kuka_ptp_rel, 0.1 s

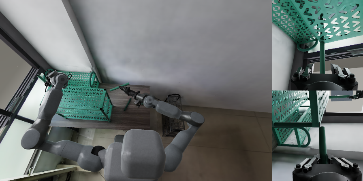R joints 23 47 -60 108 -7 -7 -10, 554 144 468, 50 84 -18, 6 18 98, 18. L joints -84 -23 101 -81 37 -21 86, 513 698 577, 31 72 -62, -92 40 0, 46. Camera 25 -3 1383, 48 0 -88, 4 -100 2

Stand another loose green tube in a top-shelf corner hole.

R: PTP_REL {A1 4.06, A2 2.06, A3 -0.59, A4 -1.78, A5 -3.48, A6 3.29, A7 -3.06}
R: GRIP(0.0)
L: GRIP(46.0)
